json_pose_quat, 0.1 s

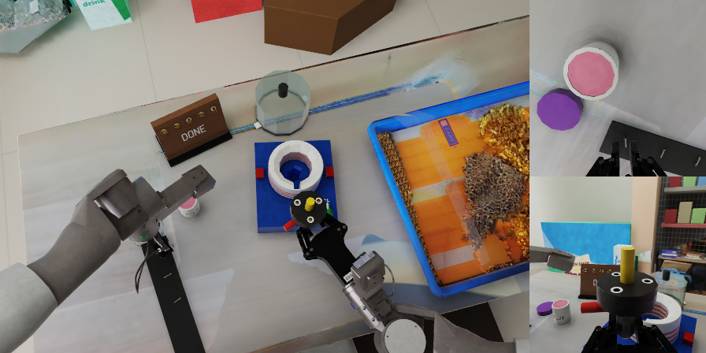R 374 -120 146, 95 30 1, 30 -95 0, 20. L 438 156 31, 0 1 -100, -91 -42 -1, 12. Camera 160 26 985, 34 -11 -93, -31 -95 0
{"right": {"position": [0.374, -0.120, 0.146], "rotation": [0.111, -0.695, -0.107, -0.702], "gripper": 0.020}, "left": {"position": [0.438, 0.156, 0.031], "rotation": [0.007, -0.842, 0.539, 0.002], "gripper": 0.012}}

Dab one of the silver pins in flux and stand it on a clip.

{"right": {"rotation": [0.112, -0.695, -0.107, -0.702], "gripper": 0.000}, "left": {"position": [0.435, 0.156, 0.022], "rotation": [0.002, -0.850, 0.526, 0.007], "gripper": 0.010}}
